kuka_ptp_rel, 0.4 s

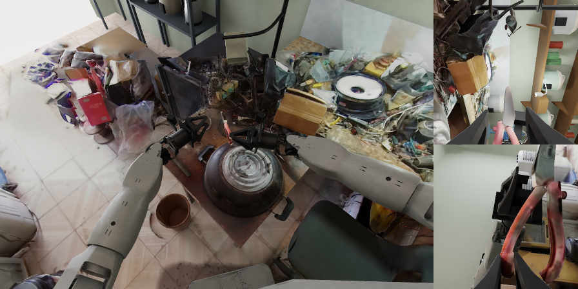R joints -21 -45 51 86 -115 -31 31, 565 -86 302, 37 93 4, 13 -1 -99, 13. L joints 21 22 -36 -71 112 36 14, 665 -5 281, 49 -87 -1, 1 -1 100, 35. Torso joints -41. Base. Head -12 58. Camera 170 46 915, 52 -10 -85, -22 -98 -2

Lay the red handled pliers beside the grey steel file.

R: GRIP(0.0)
L: PTP_REL {A1 0.87, A2 -1.91, A3 -0.57, A4 1.22, A5 -1.16, A6 -1.29, A7 0.59}
L: GRIP(47.6)
